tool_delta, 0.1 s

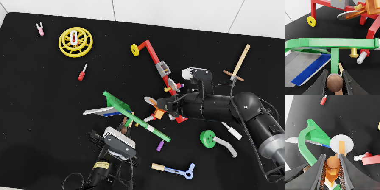R 56 645 229, -73 62 30, 69 67 27, 14. L -50 702 173, 26 49 83, 84 31 -44, 16. Camera 800, 0 93 36, 100 0 0

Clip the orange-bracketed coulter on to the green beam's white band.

R493497502500502501486 L508495499504503501484
